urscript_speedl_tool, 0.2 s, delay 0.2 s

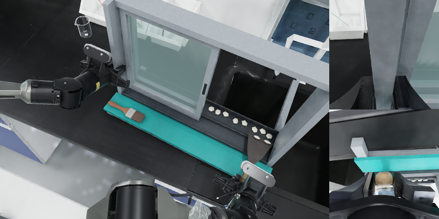R 248 726 227, 32 72 62, -87 -4 50, 26. L -122 649 567, 44 41 80, 88 0 -48, 15. Camera 817, 3 84 54, 100 -4 0

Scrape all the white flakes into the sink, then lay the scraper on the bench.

speedl(in_tool([-0.076, 0.071, 0.022, 0.02, 0.09, 0.01]), a=5) # right
rq_move(255) # right
speedl(in_tool([0.000, 0.000, 0.000, 0.00, 0.00, 0.00]), a=5) # left
rq_move(255) # left
